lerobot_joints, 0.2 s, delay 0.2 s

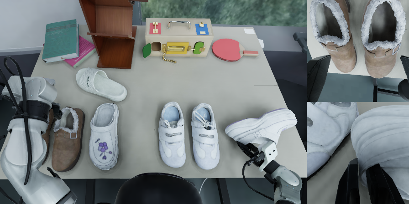R joints -4 -64 12 37 62 -21 61, 275 -305 52, 76 57 -31, 60 -80 -1, 9. L joints -114 66 -111 47 -34 80 -72, 292 368 173, 4 22 -98, -6 -97 -22, 81. Camera 89 6 688, 47 3 -88, 7 -100 0
{"right_j1.pos": -3.9, "right_j2.pos": -64.2, "right_j3.pos": 11.9, "right_j4.pos": 36.9, "right_j5.pos": 62.1, "right_j6.pos": -20.9, "right_j7.pos": 61.0, "right_grip.pos": 11, "left_j1.pos": -114.4, "left_j2.pos": 65.7, "left_j3.pos": -110.6, "left_j4.pos": 46.9, "left_j5.pos": -34.0, "left_j6.pos": 80.1, "left_j7.pos": -71.7, "left_grip.pos": 100}

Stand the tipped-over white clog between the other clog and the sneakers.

{"right_j1.pos": -5.5, "right_j2.pos": -64.6, "right_j3.pos": 11.2, "right_j4.pos": 34.5, "right_j5.pos": 63.5, "right_j6.pos": -18.8, "right_j7.pos": 58.6, "right_grip.pos": 0, "left_j1.pos": -114.4, "left_j2.pos": 65.7, "left_j3.pos": -110.6, "left_j4.pos": 46.9, "left_j5.pos": -34.0, "left_j6.pos": 80.1, "left_j7.pos": -71.7, "left_grip.pos": 100}
